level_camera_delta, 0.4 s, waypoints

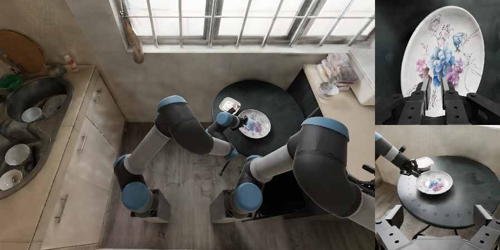R 687 743 209, -38 47 80, 90 0 43, 85. L 363 1043 606, 60 74 30, 66 -67 33, 14. Camera 1828, 0 87 50, 100 0 0

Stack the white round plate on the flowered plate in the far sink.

R500500499500500500501 L479532481500500500513
